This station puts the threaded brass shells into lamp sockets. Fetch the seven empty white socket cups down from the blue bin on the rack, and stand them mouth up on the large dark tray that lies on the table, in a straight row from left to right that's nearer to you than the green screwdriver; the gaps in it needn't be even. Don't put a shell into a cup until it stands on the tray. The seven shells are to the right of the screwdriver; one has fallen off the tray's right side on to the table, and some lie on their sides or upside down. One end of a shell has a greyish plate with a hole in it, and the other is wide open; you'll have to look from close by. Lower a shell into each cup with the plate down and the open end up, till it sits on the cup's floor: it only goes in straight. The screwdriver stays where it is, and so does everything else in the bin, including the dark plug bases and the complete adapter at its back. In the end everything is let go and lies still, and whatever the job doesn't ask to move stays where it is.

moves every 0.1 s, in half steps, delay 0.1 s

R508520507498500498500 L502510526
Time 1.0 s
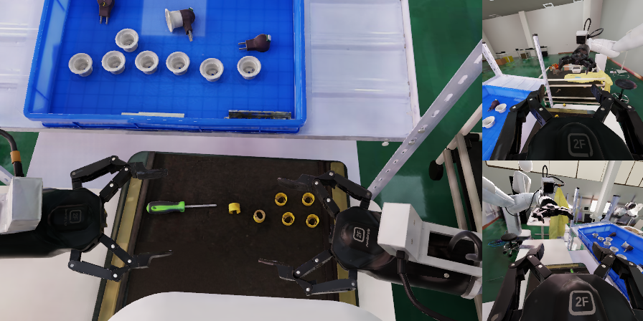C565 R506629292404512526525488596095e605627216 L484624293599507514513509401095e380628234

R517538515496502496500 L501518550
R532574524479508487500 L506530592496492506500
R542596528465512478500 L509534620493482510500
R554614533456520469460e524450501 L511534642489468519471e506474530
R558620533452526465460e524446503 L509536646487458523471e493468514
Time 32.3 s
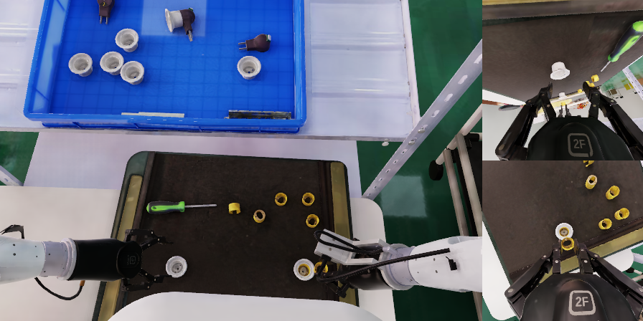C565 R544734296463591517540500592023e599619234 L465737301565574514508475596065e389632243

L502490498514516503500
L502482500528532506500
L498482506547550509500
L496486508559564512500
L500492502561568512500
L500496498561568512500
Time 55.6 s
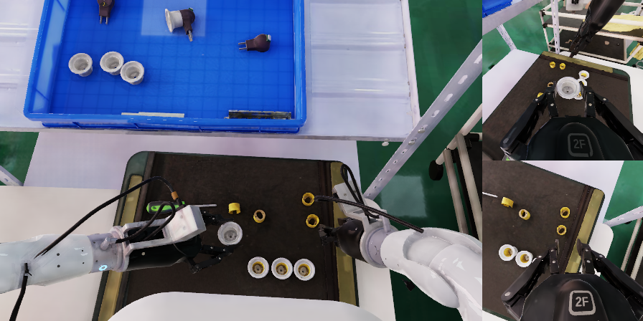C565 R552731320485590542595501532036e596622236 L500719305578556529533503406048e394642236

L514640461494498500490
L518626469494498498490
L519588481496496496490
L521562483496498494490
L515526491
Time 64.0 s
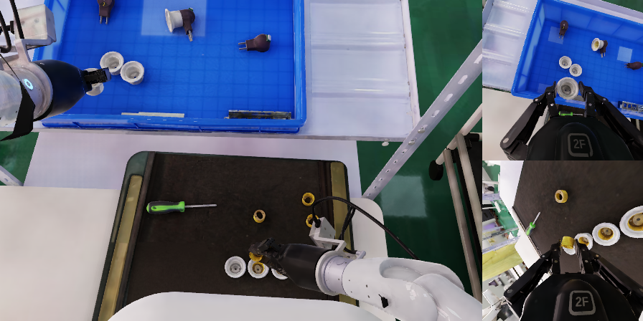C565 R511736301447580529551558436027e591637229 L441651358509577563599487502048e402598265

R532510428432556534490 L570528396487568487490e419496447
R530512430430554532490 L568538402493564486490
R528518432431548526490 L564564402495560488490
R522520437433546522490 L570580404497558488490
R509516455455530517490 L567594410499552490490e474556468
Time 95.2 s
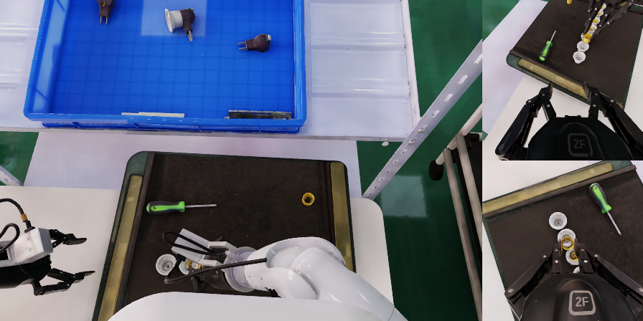C565 R473737299454586521540500592024e559646242 L423721300561574528537504407065e376627227

R504500504
R506502502
hold
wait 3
R492504506
R483506513
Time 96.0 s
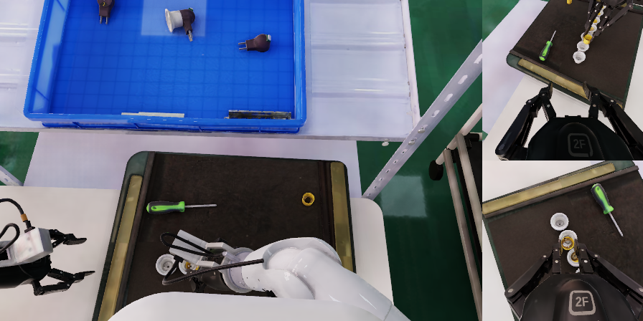C565 R474738299454587521541499591024e559645243 L423721300561574528537504407065e376627227

R481510511
R486516507
R494520500e500490508
R494518496e505490510
R500514502
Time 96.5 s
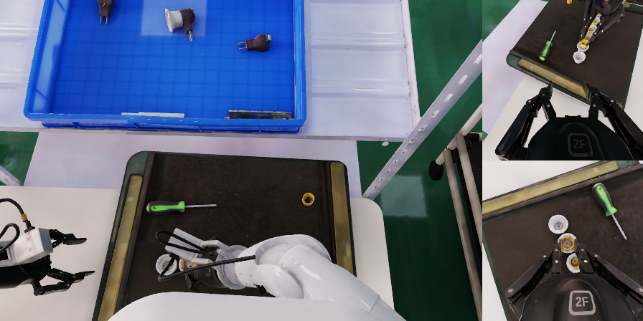C565 R471741301454586521540499592024e556645244 L423721300561574528537504407065e376627227

R500514502
R498508498500500500515
R496504494500500500515
R496500496500500500512
R494500496
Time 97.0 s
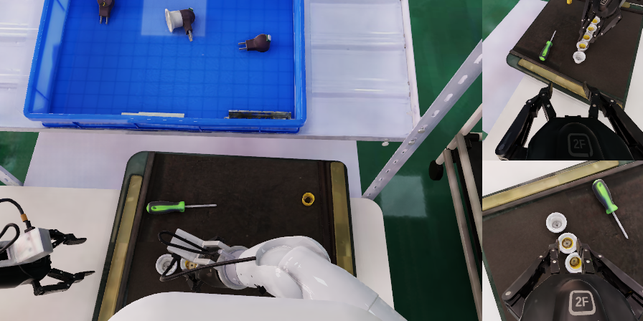C565 R472743301455586521541499591037e556645244 L423721300561574528537504407065e376627227

R496500498
R496500498
hold
R517488509
R533478518
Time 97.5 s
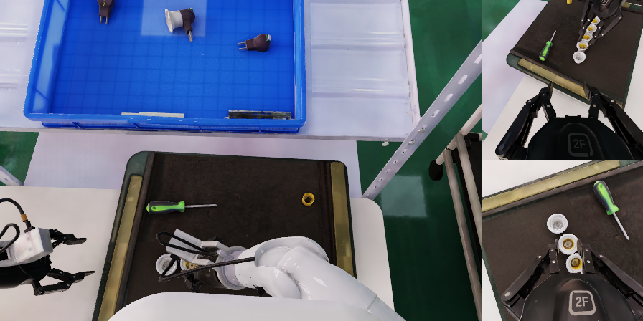C565 R473742302455587521540499592037e560643245 L423721300561574528537504407065e376627227

R569466544502512502500
R589464555502524502500e568472500
R610472565504530502507e574474492
R610478567506528502507
R614486565506530504505
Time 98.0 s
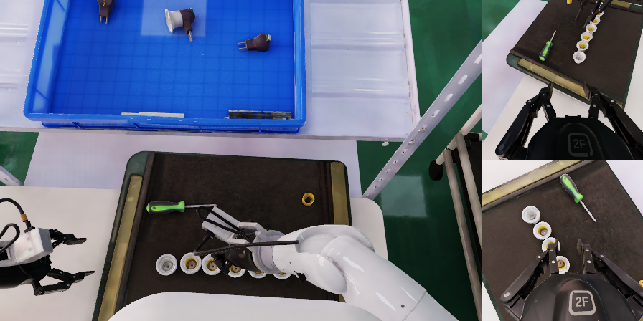C565 R497736316459585532559497581042e572639243 L423721300561574528537504407065e376627227

R612488565506532506500
R612494565506534506500
R614498567506534506500
R616504565506532508500
R616508567506532508500
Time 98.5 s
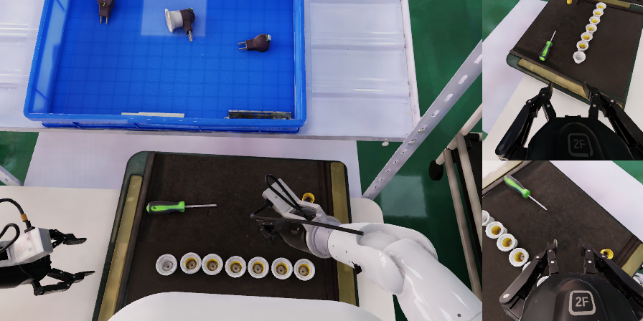C565 R522735331465581546577497564043e581639237 L423721300561574528537504407065e376627227

R604512560506530508500
R589512555506526508500
R566514538504518508500
R546512527502512506500
R515506513500506504500
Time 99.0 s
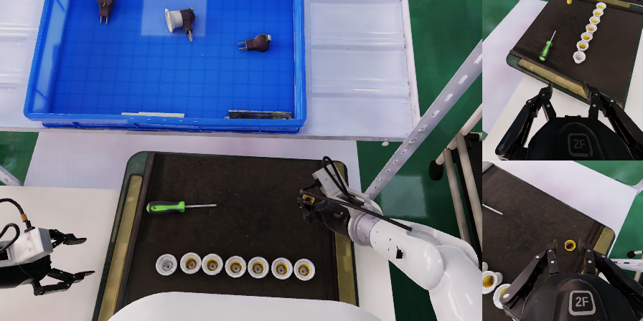C565 R543739342470578555587499549043e583639235 L423721300561574528537504407065e376627227

R502498508
R496492506
R500496504
R500496504
R500496504
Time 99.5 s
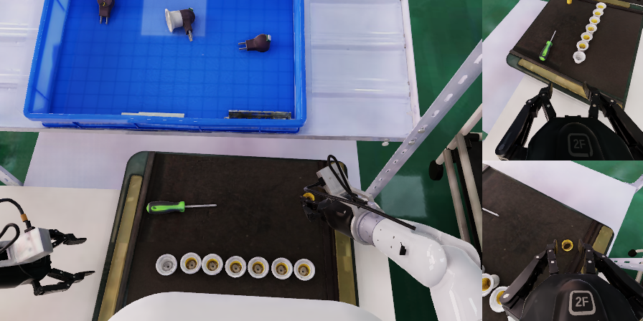C565 R543739342470578556588499548043e582640235 L423721300561574528537504407065e376627227

R500498504
hold
hold
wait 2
R498516502
R498534502
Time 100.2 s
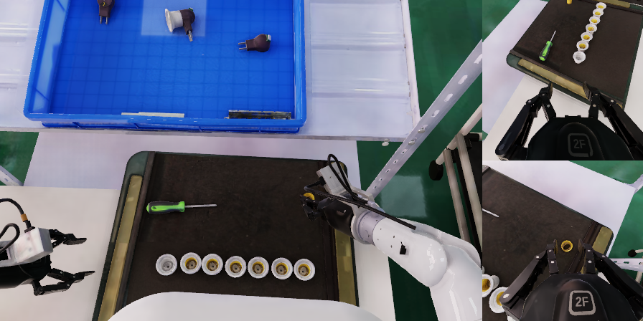C565 R543740343470577556588499548043e581640236 L423721300561574528537504407065e376627227

R496542500
R496542498
R496524498500504502468
R498510496500504502468
R500504498500498498477
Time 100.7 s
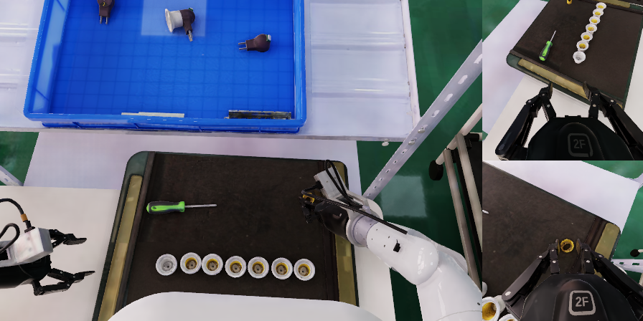C565 R542746344471577557588500547023e576643237 L423721300561574528537504407065e376627227

R504504498498498498489
R502504496498500500489
R498504494500500500489
R485490487
R475474481
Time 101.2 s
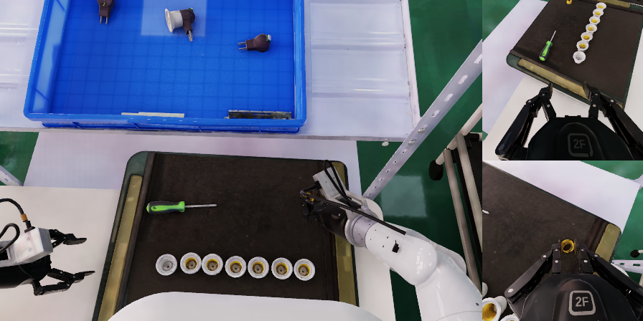C565 R540745342471577556589500546023e578642236 L423721300561574528537504407065e376627227

R442460467500490496490
R421456455500482496490
R404464444500476496490
R402472440498476496490
R394480438498474496490
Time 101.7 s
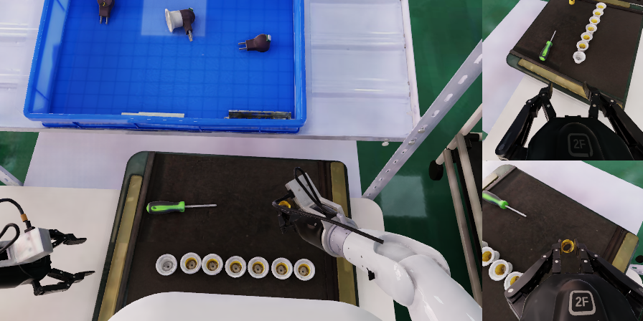C565 R521736331464578551582500557023e581642233 L423721300561574528537504407065e376627227

R390484441500474498490
R388486441500474500490
R388492437500474500490
R386498437498472500490
R384500437498472500490
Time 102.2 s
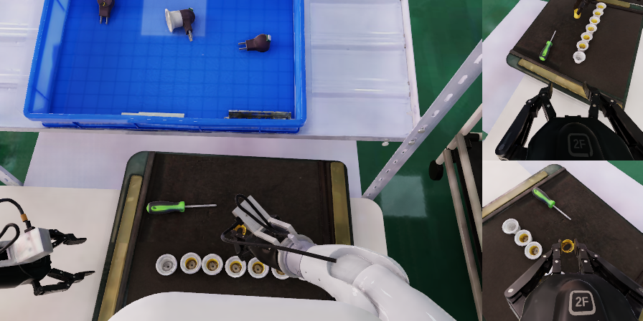C565 R490734314453579540565500576023e575645235 L423721300561574528537504407065e376627227

R386502441500474502490
R386504441502474502490
R396510444502478502490
R407514450502480502490
R436516466502486500490
